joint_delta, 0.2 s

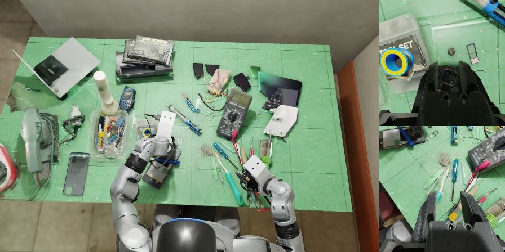R joints 6 -41 -10 -38 13 56 56, 235 -163 127, 50 55 -67, 74 -67 0, 35. L joints -51 29 -37 27 -89 62 47, 360 95 41, 41 -5 -91, -14 -99 -1, 31. Camera 66 11 1091, 31 0 -95, 2 -100 1

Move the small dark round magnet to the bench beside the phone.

R509496489497503499502501 L490492487512530482470499
